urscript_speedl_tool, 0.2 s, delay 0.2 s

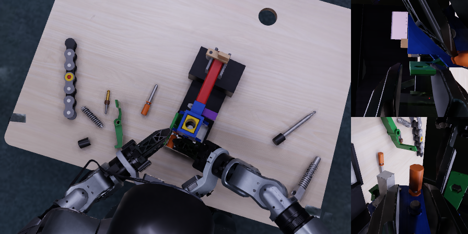R 11 917 100, -71 53 45, -50 -84 20, 22. L -17 881 117, 79 -1 61, 1 100 1, 27. Camera 1082, 0 99 17, 100 0 0

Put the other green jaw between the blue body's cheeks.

speedl(in_tool([-0.061, -0.038, -0.119, 0.26, -0.10, 0.17]), a=5) # right
rq_move(188) # right
speedl(in_tool([-0.001, 0.008, -0.005, -0.02, 0.01, -0.01]), a=5) # left
rq_move(171) # left
